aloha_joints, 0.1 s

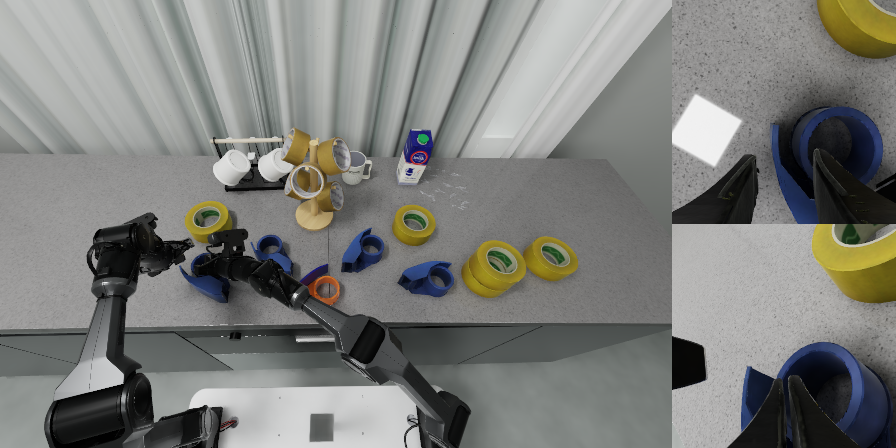R joints 57 137 -129 14 21 28, 362 299 103, 44 79 -42, 52 -61 -60, 0. L joints 10 88 -82 -1 70 -21, 340 374 131, 35 13 -93, 53 -84 8, 31. Camera 0 1 783, 57 -5 -82, -2 -100 4
[0.182, 1.532, -1.429, -0.017, 1.213, -0.360, 0.31, 1.001, 2.395, -2.246, 0.249, 0.370, 0.491, 0.00]

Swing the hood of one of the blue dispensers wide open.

[0.173, 1.567, -1.405, 0.063, 1.198, -0.392, 0.30, 1.003, 2.393, -2.256, 0.233, 0.384, 0.506, 0.00]
